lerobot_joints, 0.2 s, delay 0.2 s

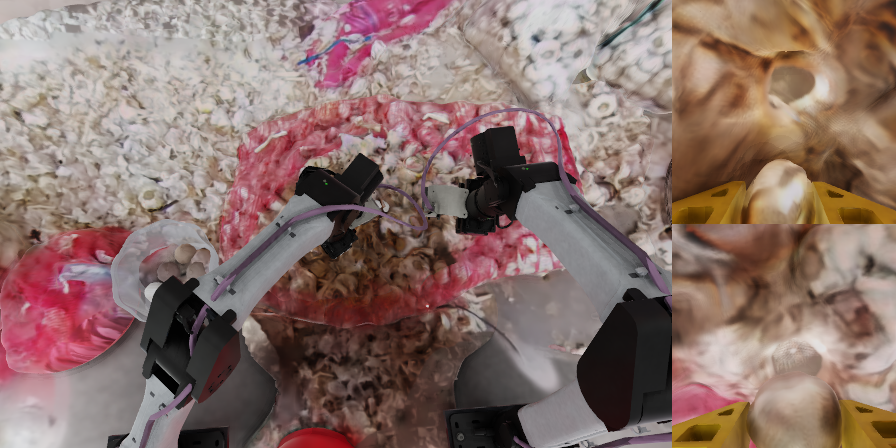R joints 4 108 78 -46 2 -77, 397 -279 115, 23 -3 -97, 96 -16 23, 40. L joints -42 137 119 -67 -6 17, 374 -10 93, 14 1 -99, -84 -53 -12, 28. Camera 143 -4 789, 34 -2 -94, -7 -100 0
{"right_j1.pos": 3.8, "right_j2.pos": 108.1, "right_j3.pos": 77.6, "right_j4.pos": -46.5, "right_j5.pos": 2.3, "right_j6.pos": -76.8, "right_grip.pos": 42, "left_j1.pos": -41.9, "left_j2.pos": 137.0, "left_j3.pos": 119.0, "left_j4.pos": -66.7, "left_j5.pos": -6.0, "left_j6.pos": 16.8, "left_grip.pos": 30}

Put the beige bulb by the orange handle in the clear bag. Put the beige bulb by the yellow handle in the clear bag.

{"right_j1.pos": 4.1, "right_j2.pos": 106.1, "right_j3.pos": 78.6, "right_j4.pos": -49.1, "right_j5.pos": 2.4, "right_j6.pos": -76.5, "right_grip.pos": 0, "left_j1.pos": -42.4, "left_j2.pos": 134.5, "left_j3.pos": 121.4, "left_j4.pos": -67.5, "left_j5.pos": -6.1, "left_j6.pos": 16.3, "left_grip.pos": 0}
